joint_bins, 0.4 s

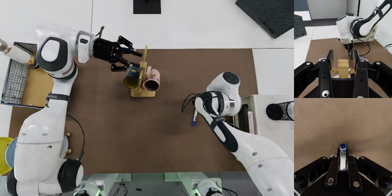R joints 18 22 -14 -110 12 116 14, 550 -321 15, -25 7 -97, -26 -97 0, 14. L joints -14 49 10 -44 -85 82 94, 708 37 372, -20 -96 -21, -98 20 1, 41. Camera 479 12 882, 15 -1 -99, -2 -100 1

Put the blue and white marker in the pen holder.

129 115 127 134 124 110 132 1 128 128 128 128 128 128 128 120
